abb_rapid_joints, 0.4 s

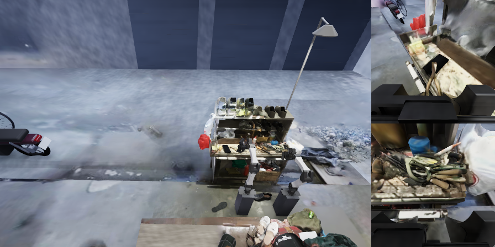R joints 1 71 70 -42 1 1, 328 -248 292, 73 0 -69, 0 -100 0, 73. L joints -2 92 108 -66 -43 -39, 364 333 389, 50 66 -56, 80 -59 1, 46. Camera -1209 934 1946, 81 2 -59, 3 -100 0
T_ROB_R: MoveAbsJ [0.8,71.2,70.2,-42.4,0.7,0.6], vmax, fine, tool0;
T_ROB_R: g_MoveTo 72.5;
T_ROB_L: MoveAbsJ [-2.1,91.8,108.2,-66.2,-42.9,-39.5], vmax, fine, tool0;
T_ROB_L: g_MoveTo 45.6;

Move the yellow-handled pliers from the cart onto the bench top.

T_ROB_L: MoveAbsJ [2.7,81.7,100.6,-66.3,-43.0,-35.8], vmax, fine, tool0;
T_ROB_L: g_MoveTo 0.6;
